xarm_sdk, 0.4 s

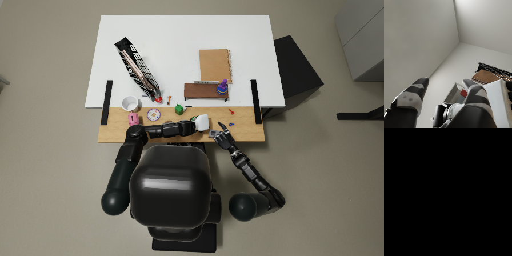R 384 -176 180, 61 53 58, 55 24 -80, 45, tips 9 37 211, 15 96 203, -3 55 138, -25 64 135, -47 75 136. L 406 -86 25, 1 -3 -100, 44 -90 3, 54, tips 5 38 184, 15 142 186, 25 88 133, 47 96 126, 69 107 120. Camera 31 -35 1120, 32 0 -95, 4 -100 1
right.set_servo_cartesian([384.1, -175.6, 179.8, -53.9, -8.7, -55.2])
right.set_gripper_position(395)
right.move_thumb(9.4, 37.5, 210.9)
right.move_index(14.6, 95.9, 203.4)
right.move_middle(-2.5, 54.6, 137.7)
right.move_ring(-25.3, 63.6, 135.3)
right.move_little(-47.3, 75.0, 135.5)
left.set_servo_cartesian([406.5, -85.7, 24.5, 178.3, 0.0, 25.9])
left.set_gripper_position(486)
left.move_thumb(5.2, 37.5, 183.9)
left.move_index(15.1, 141.9, 185.7)
left.move_middle(25.2, 88.3, 133.3)
left.move_ring(47.0, 95.6, 126.1)
left.move_little(68.8, 106.5, 120.3)

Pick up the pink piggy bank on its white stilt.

right.set_servo_cartesian([384.1, -175.7, 179.9, -53.9, -8.7, -55.2])
right.set_gripper_position(457)
right.move_thumb(9.3, 38.2, 210.9)
right.move_index(14.5, 95.0, 203.3)
left.set_servo_cartesian([405.1, -82.0, 37.7, 178.5, 0.0, 25.9])
left.set_gripper_position(572)
left.move_thumb(5.0, 36.4, 183.2)
left.move_index(15.0, 142.9, 185.6)
